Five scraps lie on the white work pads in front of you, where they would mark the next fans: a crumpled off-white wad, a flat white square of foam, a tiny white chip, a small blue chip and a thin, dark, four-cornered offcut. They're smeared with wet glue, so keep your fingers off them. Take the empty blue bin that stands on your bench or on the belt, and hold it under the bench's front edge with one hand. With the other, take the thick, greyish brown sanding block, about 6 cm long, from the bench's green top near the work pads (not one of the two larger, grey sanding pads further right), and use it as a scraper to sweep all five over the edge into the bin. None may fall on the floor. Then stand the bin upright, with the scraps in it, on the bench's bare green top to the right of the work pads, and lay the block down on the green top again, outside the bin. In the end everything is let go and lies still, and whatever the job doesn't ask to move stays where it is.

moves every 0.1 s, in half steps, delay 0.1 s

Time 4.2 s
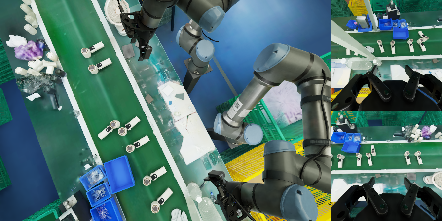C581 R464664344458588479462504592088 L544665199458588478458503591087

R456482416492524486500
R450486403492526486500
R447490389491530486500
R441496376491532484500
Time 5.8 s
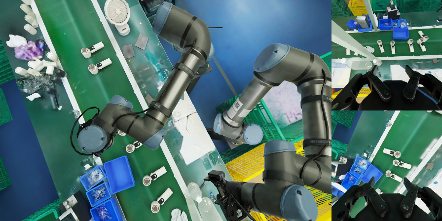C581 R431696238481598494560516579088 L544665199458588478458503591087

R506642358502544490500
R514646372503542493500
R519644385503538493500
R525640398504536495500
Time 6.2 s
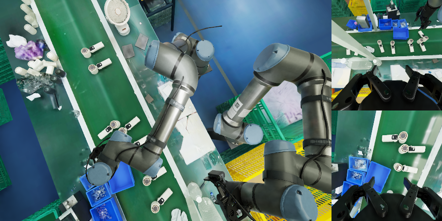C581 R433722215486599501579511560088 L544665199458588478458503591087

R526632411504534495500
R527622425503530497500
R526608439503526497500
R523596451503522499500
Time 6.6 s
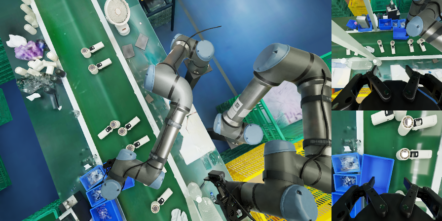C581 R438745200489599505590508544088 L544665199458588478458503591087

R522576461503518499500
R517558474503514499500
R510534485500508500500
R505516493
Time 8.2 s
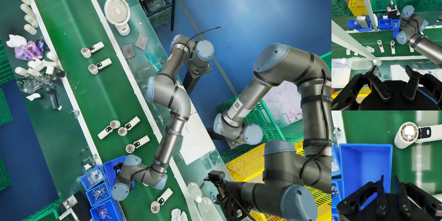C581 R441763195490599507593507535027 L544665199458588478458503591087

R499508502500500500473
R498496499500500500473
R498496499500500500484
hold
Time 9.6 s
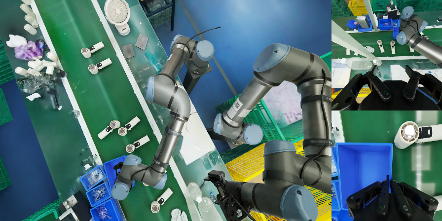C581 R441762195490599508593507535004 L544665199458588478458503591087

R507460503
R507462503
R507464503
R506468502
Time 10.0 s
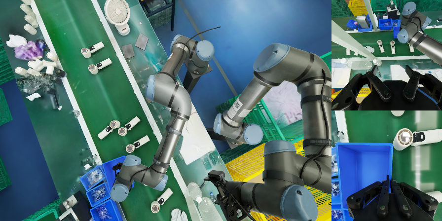C581 R442756196490599508593507535004 L544665199458588478458503591087

R509470506
R509470510
R513468516
R511468515
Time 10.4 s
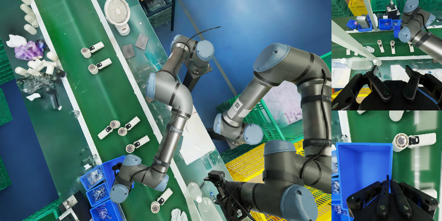C581 R443751197490599507593507535004 L544665199458588478458503591087

R513470516
R511468515
R513470516
R509478510
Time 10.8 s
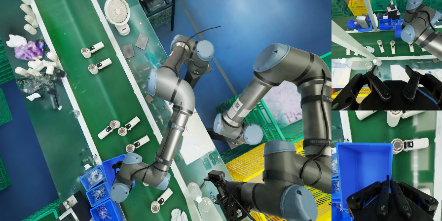C581 R445746201490599507593507535004 L544665199458588478458503591087

R505488504
R502496501
R503496499
hold
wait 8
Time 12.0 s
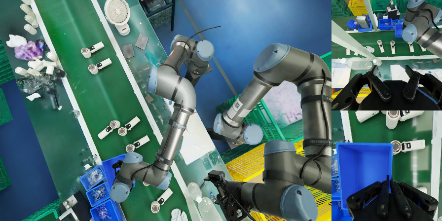C581 R446744201490599507593507535004 L544665199458588478458503591087

hold
R504498501
R511492504
R524482509
R539472515
R553464523500498500496
R567458533
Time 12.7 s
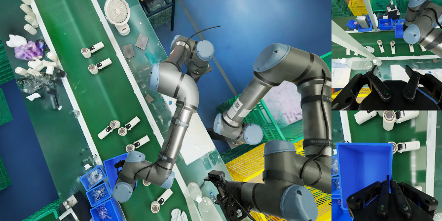C581 R452739204490599507593507535004 L544665199458588478458503591087

R578454541
R587452553500498500496
R595452565
R600452578500496500496
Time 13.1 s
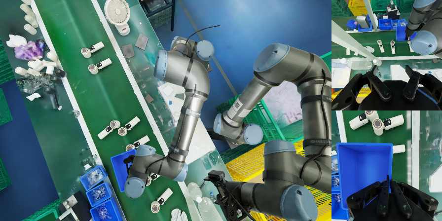C581 R467731213490599507593507536004 L544665199458588478458503591087

R606456591
R607462606500496500496
R606470619
R605482631500496500496
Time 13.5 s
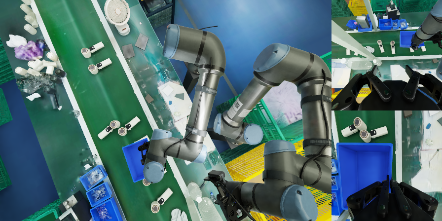C581 R486723231490599507592507538004 L544665199458588478458503591087

R602492641
R596504649500496500496
R589516657500496500496
R581528661
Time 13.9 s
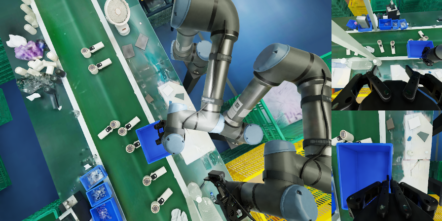C581 R502722254489599507591507540004 L544665199458588478458503591087

R572540661500496500496
R563550658
R554560654500496500496
R545566649
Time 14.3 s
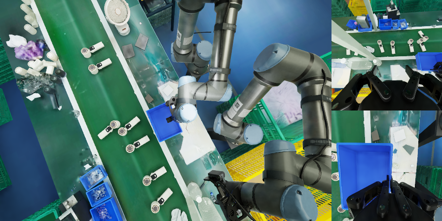C581 R516731287489599507590507542004 L544665199458588478458503591087

R536568639500496500496
R530570626
R523570612
R518566597500498500496
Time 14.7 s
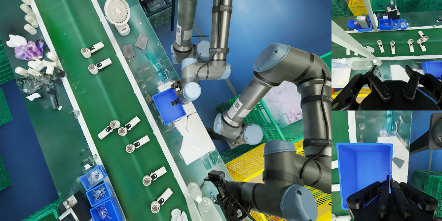C581 R522743310489599506590507544004 L544665199458588478458503591087

R513560582
R509550566
R504538549
R502524529
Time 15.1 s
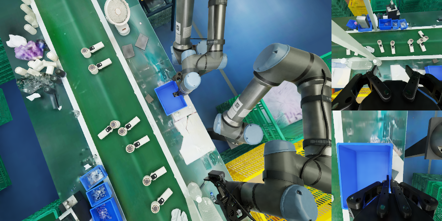C581 R524752323489599506589507544004 L544665199458588478458503591087

R501512513
R500504504
hold
hold
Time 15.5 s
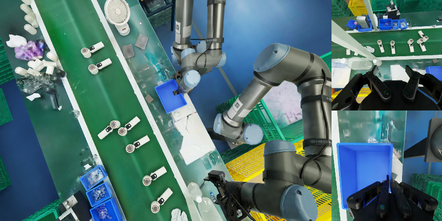C581 R524754324489599506589507544004 L544665199458588478458503591087

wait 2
L496502500
L485504500504500500500
L470510501511498500500
L450518502515498500500
L432526508520496499500
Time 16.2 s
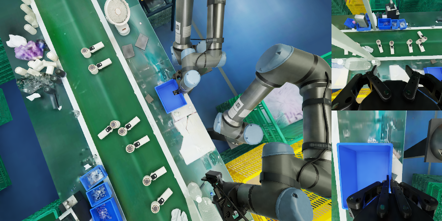C581 R524754325489599506589507544004 L540667200458589482457498590087

L412534515523496496500
L395544526526494493500
L378558538527494491500
L367570555529492488500
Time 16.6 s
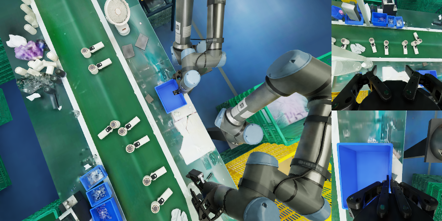C581 R524754325489599506589507544004 L525673203461592493454487588087

L358584573527492485500
L351596596527492480500
L350612620524492477500
L355622645523490475500
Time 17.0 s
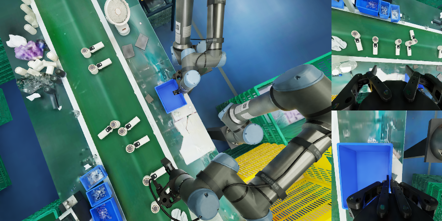C581 R524754325489599506589507544004 L495691220472596510447476582087

L366636667517490472500
L380644685513490473500
L400650699509490471500
L424654706505490472500
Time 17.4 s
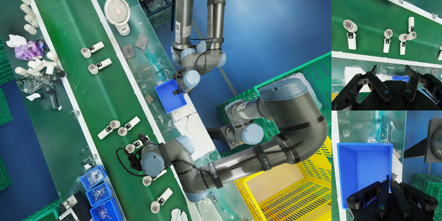C581 R524754325489599506589507544004 L473717252488598517438479576087

L446654709500490472500
L467652704497492475500
L487642692495492479500
L503630673495494481500
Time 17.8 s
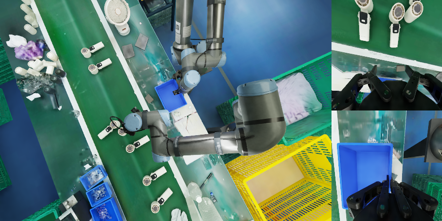C581 R524754325489599506589507544004 L466741285502599517432489572087

L514614650493494484500
L517594622494496487500
L516570590495496491500
L511542554496498494500
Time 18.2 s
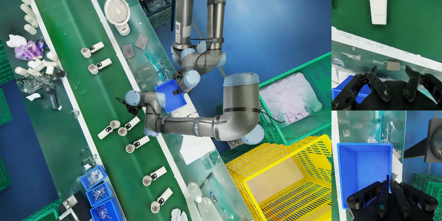C581 R524754325489599506589507544004 L469762312511598513429499570087

L506520524
L500504506
hold
hold
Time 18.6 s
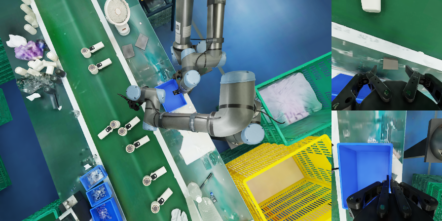C581 R524754325489599506589507544004 L469765315512598512428500570087

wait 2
L502514501500496500495
L502524501500492500495
L502524501500494500495
L502518501500496500495
L500518500500500500495
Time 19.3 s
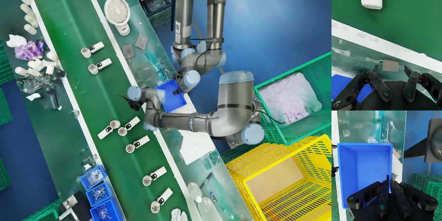C581 R524754325489599506589507544004 L470768316512599512426501567082

L500520500500500500495
L500518500
L500508500502500501460
L503504499500500500460
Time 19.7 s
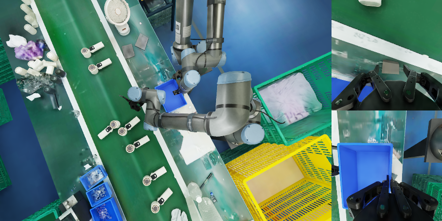C581 R524754325489599506589507544004 L470771316512599512426500567076

L503500499500500500460
L501500498500500500460
L500500500500500500460
L500498500500500500460
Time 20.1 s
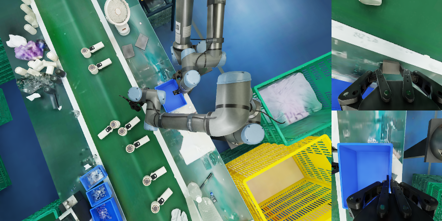C581 R524754325489599506589507544004 L470771316512598513426500567053

L500500500500500500460
L500500500
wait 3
L500490500
L500484500
L500472500
L498466499
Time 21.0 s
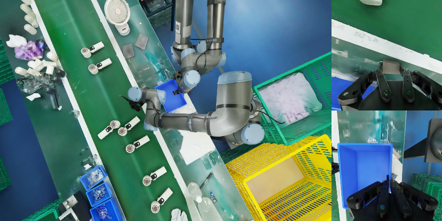C581 R524754325489599506589507544004 L470769316512598513426501567053

L498462499
L498462499
L498470499
L498482499
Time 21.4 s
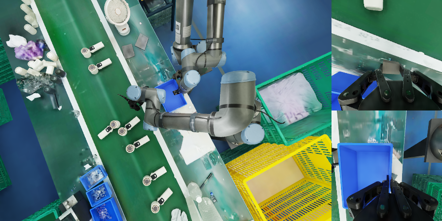C581 R524754325489599506589507544004 L470763316512598513426501567053

L498494499
L498496499
hold
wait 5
R506500496
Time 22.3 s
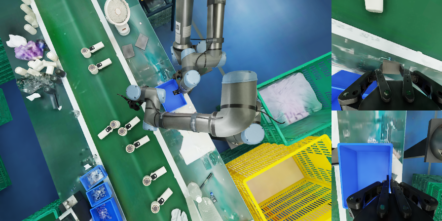C581 R524754325489599506589507544004 L470762316512598513426500567053

R521502489
R546502481
R570504476
R591504476
R607506480
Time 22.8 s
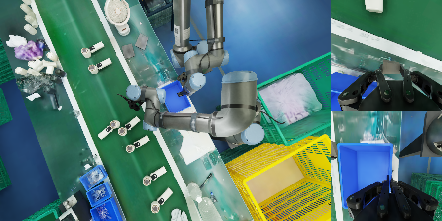C581 R533754321489599506589507544004 L470762316512598513426500567053

R619506486500498500496
R626508498
R626506508
R623506520499500502496
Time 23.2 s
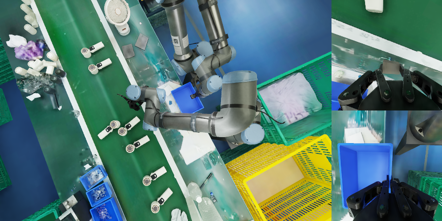C581 R557756319489599506589507545004 L470762316512598513426500567053

R615506530
R602506536499500504496
R586506538
R569504538499500504496
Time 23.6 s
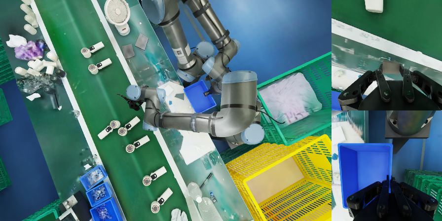C581 R577756325487599505589509545004 L470762316512598513426500567053

R550504532
R530502522
R512502509
hold
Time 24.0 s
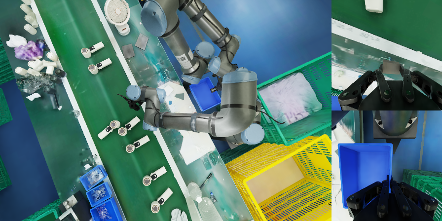C581 R583757329487599505589510545004 L470762316512598513426500567053

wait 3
R503504499
R509518495
R514536491
R518556486
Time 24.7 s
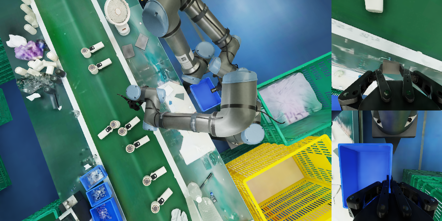C581 R585760328487599505589510545004 L470762316512598513426500567053

R517570485
R512582485503500499496
R504586489
R498586493
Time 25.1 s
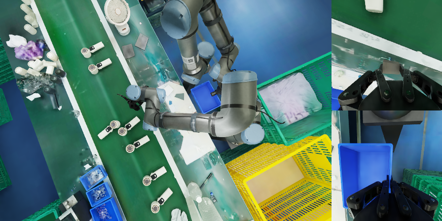C581 R588774326487599505589509545004 L470762316512598513426500567053

R493578497501500498496
R487568501
R484556502
R485542505501500498496
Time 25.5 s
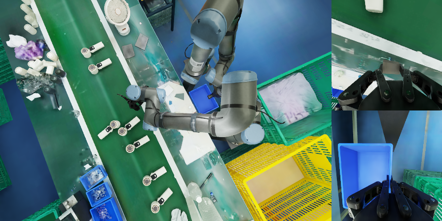C581 R586786325488599506589508545004 L470762316512598513426500567053

R489526502
R495512502
hold
hold
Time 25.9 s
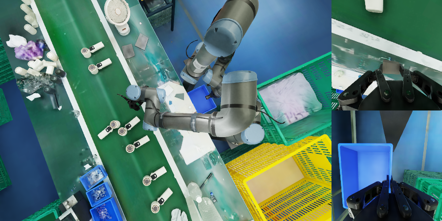C581 R584790326489599506589507545004 L470762316512598513426500567053

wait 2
R482500491
R450500474
R435500468
R457500479
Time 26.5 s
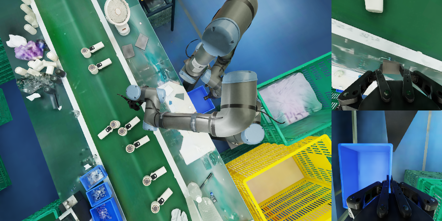C581 R579790323489599506589507545004 L470762316512598513426500567053

R488498493
hold
hold
hold
